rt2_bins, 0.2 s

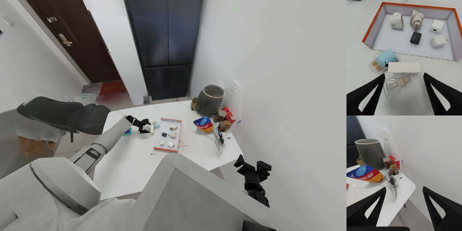R 444 -245 314, 94 -1 -34, 0 -100 2, 89. L 392 499 62, 36 -60 -71, -86 -51 0, 88. Base. Head 31 55. Camera 121 80 909, 50 29 -81, 51 -86 2

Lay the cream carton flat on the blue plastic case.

0 128 128 128 128 128 128 2 130 126 126 128 128 128 4 128 128 128 128 128
